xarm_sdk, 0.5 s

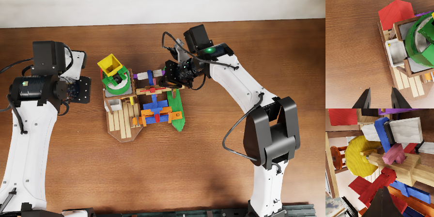R 417 16 144, 0 70 -71, 7 -71 -70, 0. L 360 243 240, 46 -6 -89, -14 -99 0, 21. Camera 19 32 914, 37 -2 -93, -4 -100 0
right.set_servo_cartesian([417.0, 15.9, 144.0, -135.3, -3.2, 2.8])
right.set_gripper_position(0)
left.set_servo_cartesian([360.3, 242.7, 239.9, -179.8, -27.5, -8.1])
left.set_gripper_position(188)

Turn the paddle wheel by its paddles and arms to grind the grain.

right.set_servo_cartesian([404.2, -49.0, 196.7, -135.3, -3.3, 2.8])
right.set_gripper_position(365)
left.set_servo_cartesian([360.3, 242.7, 239.7, -179.9, -27.5, -8.0])
left.set_gripper_position(194)
